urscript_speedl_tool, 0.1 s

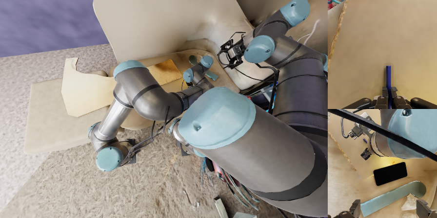R 401 454 473, -8 95 30, -50 -30 81, 88. L 292 740 443, 0 100 0, -97 0 25, 7. Camera 752, 6 95 30, 100 -6 0

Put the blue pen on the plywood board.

speedl(in_tool([-0.078, 0.011, 0.080, 0.03, 0.10, 0.40]), a=5) # right
rq_move(0) # right
speedl(in_tool([0.000, 0.004, -0.140, 0.01, 0.05, 0.00]), a=5) # left
rq_move(254) # left
